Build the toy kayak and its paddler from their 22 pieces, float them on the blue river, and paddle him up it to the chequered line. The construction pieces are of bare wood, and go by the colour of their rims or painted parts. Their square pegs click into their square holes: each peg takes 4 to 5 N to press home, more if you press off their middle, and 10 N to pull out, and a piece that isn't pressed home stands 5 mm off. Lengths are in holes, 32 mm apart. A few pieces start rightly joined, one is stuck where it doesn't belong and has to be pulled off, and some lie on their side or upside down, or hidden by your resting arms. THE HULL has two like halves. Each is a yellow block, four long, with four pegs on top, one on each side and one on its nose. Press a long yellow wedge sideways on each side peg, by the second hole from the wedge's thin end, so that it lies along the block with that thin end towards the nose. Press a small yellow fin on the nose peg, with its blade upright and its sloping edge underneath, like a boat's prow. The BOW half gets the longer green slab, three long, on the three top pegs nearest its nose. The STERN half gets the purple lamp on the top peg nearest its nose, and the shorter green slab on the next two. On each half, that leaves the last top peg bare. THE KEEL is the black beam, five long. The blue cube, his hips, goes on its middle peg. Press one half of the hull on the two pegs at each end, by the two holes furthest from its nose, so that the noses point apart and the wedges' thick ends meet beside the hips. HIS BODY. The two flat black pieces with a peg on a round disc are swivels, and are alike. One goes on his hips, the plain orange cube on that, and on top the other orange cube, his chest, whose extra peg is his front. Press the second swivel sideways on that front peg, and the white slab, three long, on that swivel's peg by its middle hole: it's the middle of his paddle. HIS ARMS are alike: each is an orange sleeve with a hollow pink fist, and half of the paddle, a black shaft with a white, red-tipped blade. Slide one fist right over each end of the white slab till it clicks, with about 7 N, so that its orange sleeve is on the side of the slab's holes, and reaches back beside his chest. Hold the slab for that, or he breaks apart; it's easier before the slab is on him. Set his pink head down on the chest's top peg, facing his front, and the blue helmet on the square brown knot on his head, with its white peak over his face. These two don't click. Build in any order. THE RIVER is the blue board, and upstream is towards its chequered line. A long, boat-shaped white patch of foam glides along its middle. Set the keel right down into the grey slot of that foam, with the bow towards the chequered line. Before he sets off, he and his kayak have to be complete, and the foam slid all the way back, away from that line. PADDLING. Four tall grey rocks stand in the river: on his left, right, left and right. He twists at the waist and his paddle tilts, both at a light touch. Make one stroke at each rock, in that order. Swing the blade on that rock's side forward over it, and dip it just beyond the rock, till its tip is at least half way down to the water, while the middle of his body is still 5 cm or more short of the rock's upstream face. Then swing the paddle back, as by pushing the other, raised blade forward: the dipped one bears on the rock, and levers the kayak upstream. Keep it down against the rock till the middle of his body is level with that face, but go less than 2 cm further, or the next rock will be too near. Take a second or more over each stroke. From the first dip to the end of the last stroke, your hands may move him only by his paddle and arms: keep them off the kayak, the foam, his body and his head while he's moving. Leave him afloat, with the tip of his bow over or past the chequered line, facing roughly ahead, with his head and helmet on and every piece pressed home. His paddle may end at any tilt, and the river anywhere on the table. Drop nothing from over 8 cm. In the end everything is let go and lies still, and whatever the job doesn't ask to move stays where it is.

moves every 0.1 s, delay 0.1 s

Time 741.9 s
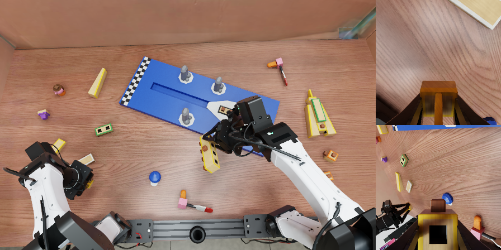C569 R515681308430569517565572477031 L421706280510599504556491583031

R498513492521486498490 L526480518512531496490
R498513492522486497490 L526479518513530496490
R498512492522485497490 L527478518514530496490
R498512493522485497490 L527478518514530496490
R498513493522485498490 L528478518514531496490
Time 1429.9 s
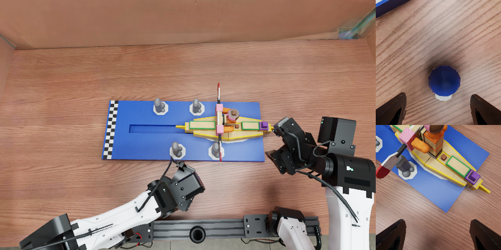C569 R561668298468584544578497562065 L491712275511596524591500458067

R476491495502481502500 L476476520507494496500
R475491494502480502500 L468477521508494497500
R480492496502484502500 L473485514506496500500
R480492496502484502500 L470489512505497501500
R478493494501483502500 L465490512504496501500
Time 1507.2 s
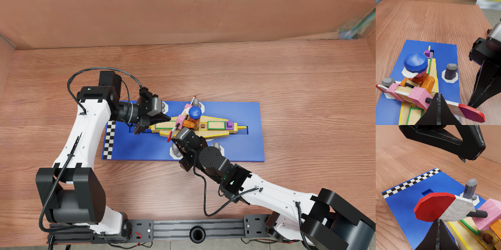C569 R487682310429531564567500574000 L487669321590543501504493400000

R487489510503506502500 L499489497505500499500
R486490510503506502500 L499492499503500499500
R487490510502506503500 L500496499
R490491508502504503500
R493491507502503502500
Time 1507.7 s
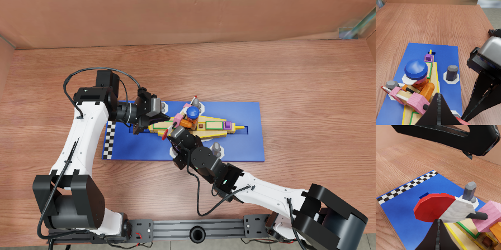C569 R485682311432531567570500571000 L487667321591542503505496400000

R493490505503502502500
R493490505503502502500
R493491505502502502500
R493491505502502502500
R493491504502502502500
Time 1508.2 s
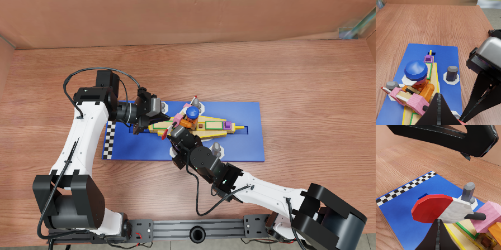C569 R485682312433530567571500571000 L487667321591542503505496400000

R493492504502502502500
R493492504502501502500
R493492504502501502500
R493492504502501502500
R493492504502501502500
R493493504502501502500
R493492504502501502500
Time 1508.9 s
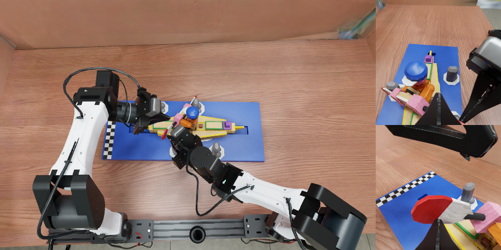C569 R484681312433530568571500570000 L487666321591542503505496400000

R494493503
R495493502
R495493502
R495494502
R495493502
R495494503
R495493503
R495494503
R495494502
R495494502
R495494502
R507488495 L505510497
R518482487502501501500 L511520494
R520481486 L512521491
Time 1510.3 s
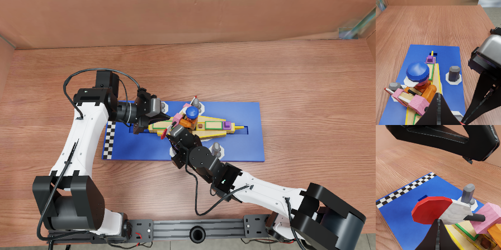C569 R486679311433530568571500570000 L487668322591541506505503400000

R522477494498502502500 L508522486493500500500
R522480503492502501500 L504523485494500500500
R520473508491502504500 L501522485495501500500
R517460519490502510500 L499523484496501500500
R516462525487502512500 L498524483
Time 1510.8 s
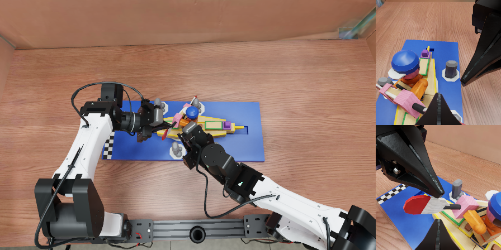C569 R496670313437537568575509565000 L488677316591541503505497400000

R513472522487501511500 L498521485
R513478522486500512500 L496523487
R515483524483500512500 L495526487
R512488520486499510500 L496522489
R511492521484499511500 L497524490
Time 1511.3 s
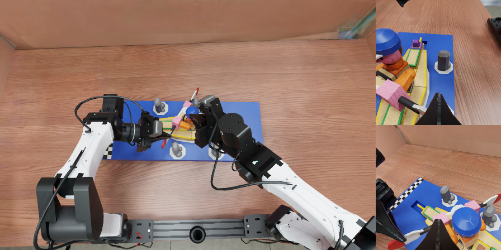C569 R505663325437542565577529556000 L487685311591541503504498400000

R514496524482499511500 L497527491
R511496521485499510500 L497525491
R511498521485499511500 L497528493497500500500
R514501522483499511500 L498533495497500500500
R513501520486500509500 L498532494495500500500
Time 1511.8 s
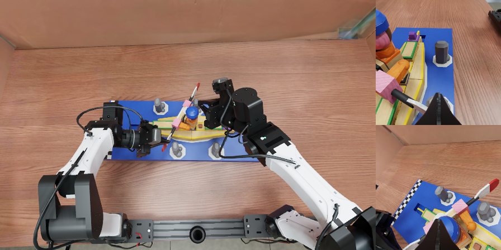C569 R511664335435548558576547545000 L486692310591541505504502400000

R512504521485499510500 L499532494494500500500
R514506523484500511500 L500533497495500500500
R514507522486500510500 L500531497495500500500
R513513519486500509500 L501530497494500500500
R510513517488499509500 L502528498495501500500
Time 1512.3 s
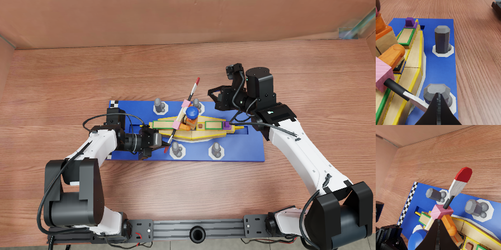C569 R519670346432553551571564529000 L485702311591541505505502400000

R511514517489499508500 L503527498494500500500
R510513514490499507500 L503525496494500500500
R506506509493499506500 L503519494494500500500
R502500505496499504500 L503516493492501500500
R500497502498498503500 L503513492493501500500
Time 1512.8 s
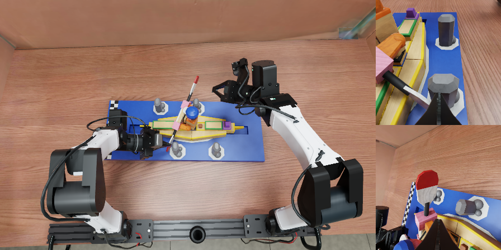C569 R522675350430555546568570521000 L485706312591541505505502400000

R496499503499499503500 L503511494494501500500
R493501504498499503500 L503509494495501500500
R491503504498499502500 L503509495495501500500
R490503505498499502500 L503509495495501500500
R488501504 L503509495495500500500
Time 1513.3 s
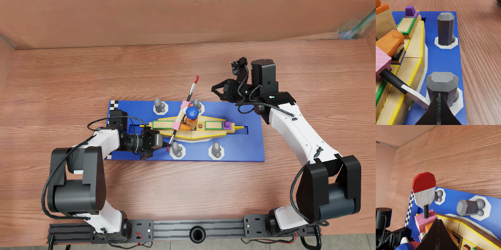C569 R520676351429555544567572518000 L485707312591541505505502400000

R488501505499499502500 L503509494495501500500
R489501505 L503509493494501500500
R491501505 L503509494494501500500
R494500504 L503509495495501500500
R497499503 L503509495495501500500
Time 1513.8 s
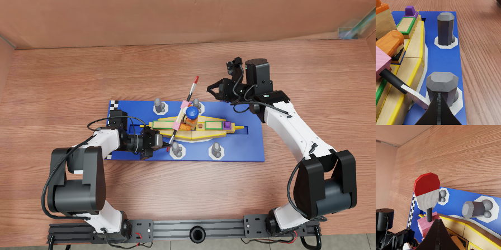C569 R518677352428554543566573517000 L485707312591541505505501400000

R498499504 L503509495495501500500
R498499504 L503509495495501500500
R498499504 L503509495495501500500
R498499504 L503509495495501500500
R498499503 L502507496496500500500
R498499502 L502504497
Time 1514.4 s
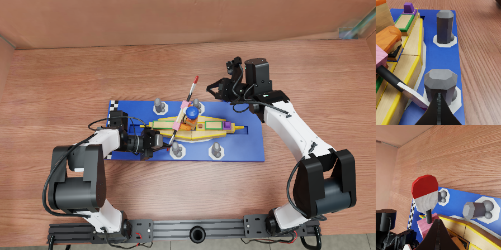C569 R517677352428554543566573517000 L485708311591541504505499400000

R498499501 L502503497
R498499501 L502503497
L502503497
L502503497
L502503497
L502503497
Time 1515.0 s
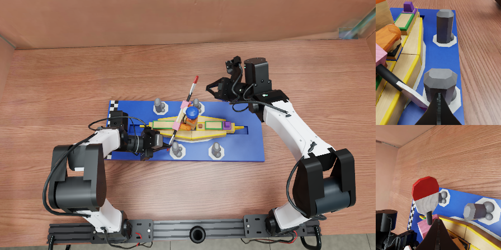C569 R517677352428554543566573518000 L485708311591541504505498400000

L502502496
L501502497
L500501498
L501501498
R492502506 L495487495
R484503512500499500500 L489474492501500500500
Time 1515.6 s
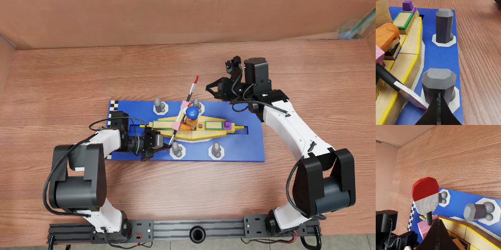C569 R516676353428554544566573519000 L486709309591541502505493400000

R482505513 L487467496506500500500
R484504510498499500500 L482458507513499501500
R486502507499499500500 L479455509511498501500
R487500506 L478458509510498501500
R485502503498496500500 L475459508507494503500
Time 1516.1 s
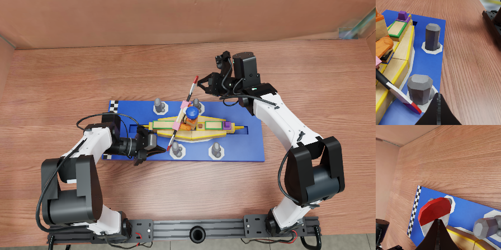C569 R509677358426553542565573522000 L480696305592540501507485401000

R482502503498494500500 L473460505502490504500
R485502501498494500500 L477466504502491504500
R483502497499492501500 L478467510498489505500
R480500495499490501500 L478465514492487506500
R483500494499491501500 L481470513493489506500
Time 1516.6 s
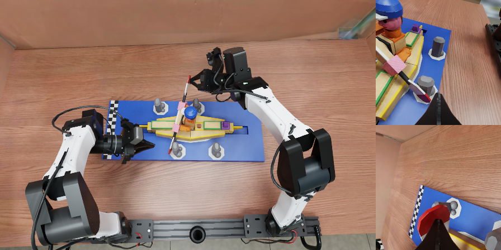C569 R501678360424554536564573525000 L472681307590542510521477405000

R483501494499491501500 L484471520493488505500
R483501493499491501500 L486472526491488505500
R482501494499491501500 L486469531490487505500
R482501493500491501500 L488472534488487504500
R483501492500491501500 L491478536486487503500
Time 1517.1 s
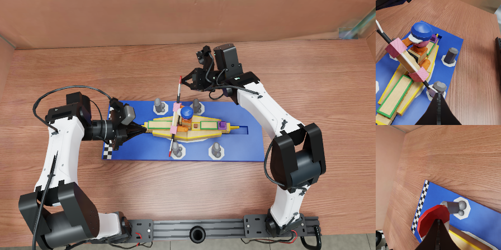C569 R495678360422554530562573530000 L469670317587546518534472410000

R483501492499491501500 L493480538486488503500
R487501492499492501500 L495485528489491503500
R487501492499492501500 L497485528490491503500
R486501492499492501500 L497484533491491503500
R483501492499491501500 L498480539491490503500
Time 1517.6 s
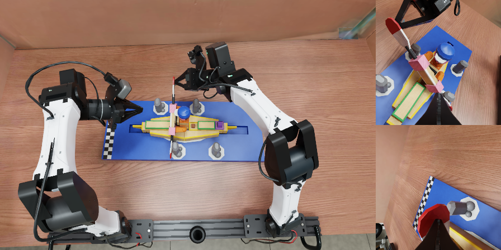C569 R489678359420554524559573534000 L467663332584550522545459421000

R486501492499492501500 L497486529493492503500
R484501491499491501500 L499482520499495504500
R481501490499490501500 L501476514506498504500
R478501489499490501500 L497492515503499504500
R479501488499490501500 L492514515497498503500
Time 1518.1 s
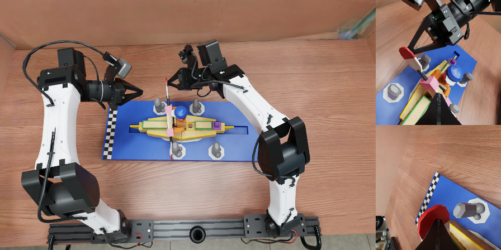C569 R483678358418555518557573539000 L468657339582551525549459423000

R482502489499490501500 L488532516493496502500
R489502492499492501500 L489526512494497502500
R486502491499491502500 L492514504497498502500
R482501489499490501500 L493505502499498502500
R478501487499489501500 L493502501500498503500
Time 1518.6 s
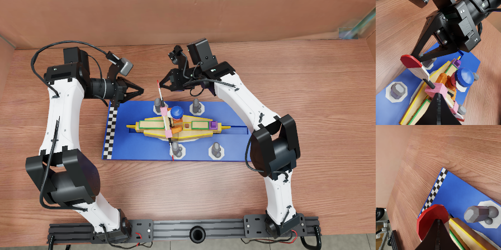C569 R476678356417555510553572544000 L467665343583552522549454426000

R478501486499489502500 L493502501500498503500
R482501487499490502500 L493502501500498503500
R490502490498492502500 L494502500500498503500
R493502491498493501500 L494502501500498503500
R493502491498494501500 L494502500
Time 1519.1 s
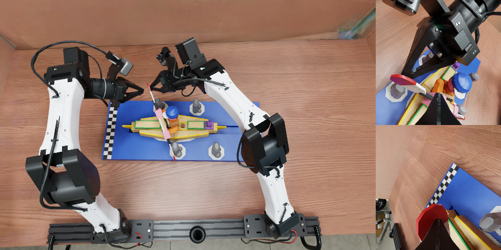C569 R470678353416555503549573548000 L467665343582552522550453427000

R491501491499493502500 L494501500
R490502490499493502500 L494501500
R490502490498493501500 L494501500
R492502490498494501500 L494501500
R494502492498495501500 L494501500
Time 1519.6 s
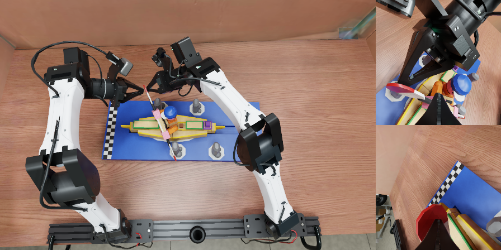C569 R467678352416555499547572550000 L467666343582553522550453427000

R497502493498496501500 L494500500
R499502494498497501500 L495499500
R499502494498497502500 L497498500
R499502494498497502500 L498497500
R500502494498497501500 L498497500
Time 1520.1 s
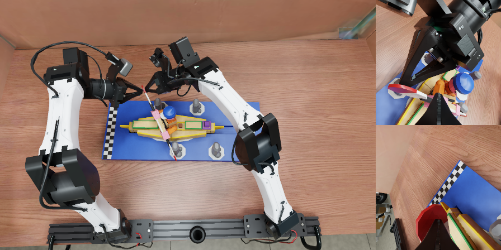C569 R466678352416555499547572551000 L466666343581554523551454428000

R500503494498497501500 L498497500
R500502494498497501500 L498497500
R500502494498497501500 L498497500
R500503494498497501500 L498497500
R500502494498497501500 L498497500
R500502494497497501500 L499497499
R500502494497497501500 L500497499
R500502494498497501500 L500497499
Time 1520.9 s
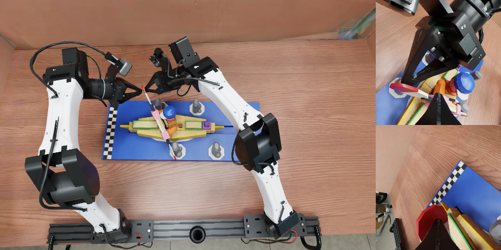C569 R466678352416555499546572551000 L465666343581554523552454428000

R500503494498498501500 L500497499
R500503494498498501500 L500497499
R500503494497498501500 L500497499
R500504494497498501500 L500497499
R500504494497498501500 L500497499
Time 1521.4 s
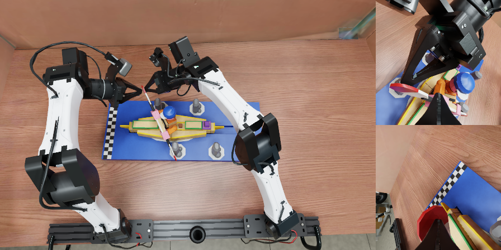C569 R466677352416554499546572552000 L465666343581554523552454428000

R500504494497498501500 L500497499
R500504493497498501500 L500497499
R501504493497498501500 L500497499
R501505493497498500500 L500498500
R501505493496498500500
R501505494497498500500
R501505494497498500500
R512495499497498500500
R522486504497498501500
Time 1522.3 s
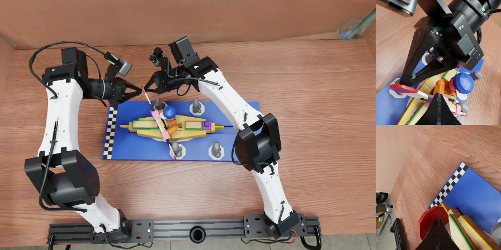C569 R466678351416555497546573551000 L465666343581554524552455427000

R521482508
R523474504506498504500
R524472494509498503500
R523468484510497503500
R525459477516496505500 L511508506
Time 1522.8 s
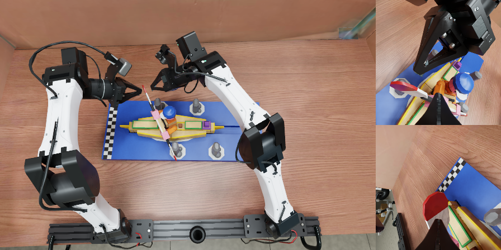C569 R472673350416554497544572553000 L465666343581554524552455427000

R528459473520495506500 L523516511
R528470474518496504500 L527520509
R529480471519496504500 L523526506494500498500
R531489468520495504500 L511530508494500498500
R527493474514497502500 L505527505493499499500
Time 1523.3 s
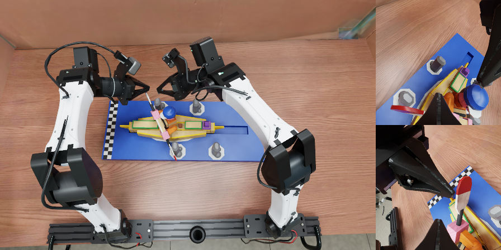C569 R481662338412547505535557574000 L470671349580553527552460425000

R527494474516497502500 L501532510493500499500
R529497471520496503500 L498537515493500499500
R526500475515497502500 L499533513494500499500
R527501474517497502500 L499531514496501499500
R528506471519496503500 L497528516
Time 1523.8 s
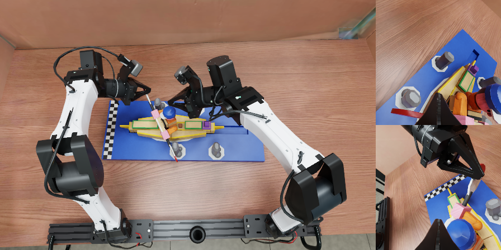C569 R488661330410542511530541586000 L470680352581554524552455427000

R525507474514497502500 L497526514
R525509473515496502500 L496530512
R526513471518496503500 L495530512
R525515472515496502500 L495529509
R523519473514496502500 L496532506
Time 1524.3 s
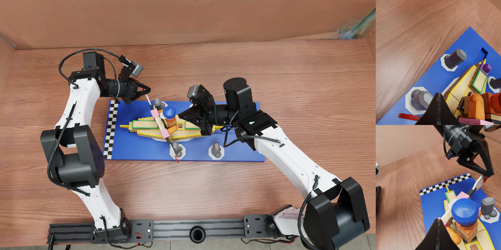C569 R497666319407534516524519595000 L468689356580554525552456427000

R523524474515496503500 L497532504
R524530471514496502500 L498535501
R521535471505497499500 L499542497496501499500
R517535474497498497500 L500543495496501499500
R514532479494499497500 L500541493495500498500
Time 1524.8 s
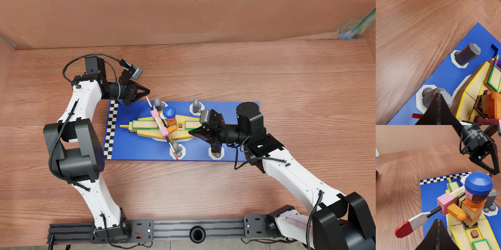C569 R503677310407532516520510597000 L467696358580554526552459425000

R511520486496500498500 L501531494495500498500
R503505494501500501500 L501527493495500498500
R496495499504500502500 L502525494496501498500
R493495499504500502500 L503527493496501498500
R493497499503500501500 L503526493496501498500
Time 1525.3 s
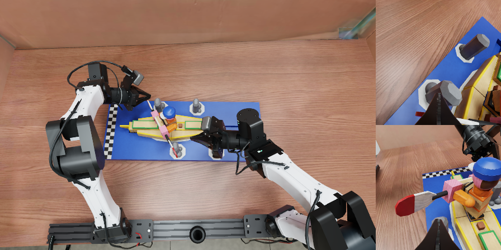C569 R502678309406529516519505598000 L467703357580554526552459426000

R494498500 L503524492495500498500
R495500502500502500500 L503523493495500498500
R495498503501502500500 L503522493495500498500
R495496504501502501500 L503521494495501498500
R494495505502502501500 L503522493495501498500
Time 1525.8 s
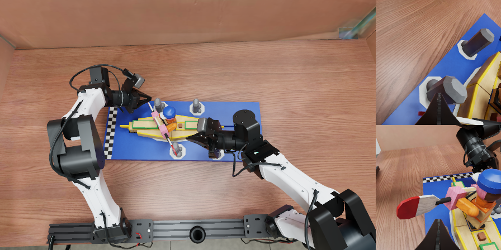C569 R499677308405528516518503598000 L467705356580554526552459425000

R495495505 L503521494495501498500
R498497504 L503519494495500498500
R500497503 L503517495496500498500
R500497503 L503516495496501498500
R500497503 L503515494495501498500
